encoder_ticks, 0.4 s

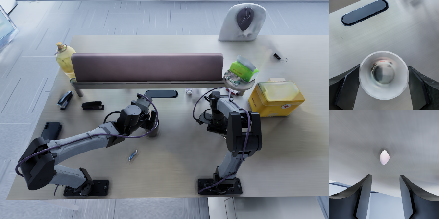R joints 1 100 63 -59 15 -65, 261 -379 58, -10 -26 -96, 92 -39 1, 46. L joints -51 79 49 4 -18 -10, 297 20 179, 78 -47 -41, -51 -86 2, 74. Camera -177 -48 954, 55 -1 -84, -1 -100 0
2060,3189,2769,1374,2215,1307,46,1471,2948,2609,2096,1843,1938,74

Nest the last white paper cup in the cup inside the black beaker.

2060,3189,2769,1374,2215,1307,46,1472,3008,2619,2092,1847,1943,33
